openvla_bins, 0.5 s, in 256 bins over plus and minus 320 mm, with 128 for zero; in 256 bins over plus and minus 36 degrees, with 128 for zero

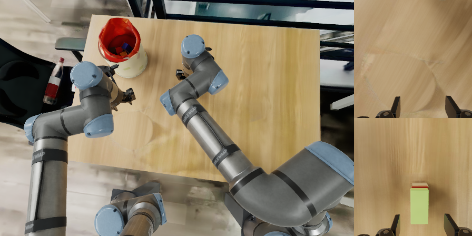R 72 -165 964, 8 20 98, 99 10 -10, 60. L -216 -51 848, 7 20 98, 92 -40 2, 61. Camera 1027, -7 -19 -98

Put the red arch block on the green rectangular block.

139 161 123 124 117 67 176 128 128 128 128 128 128 175
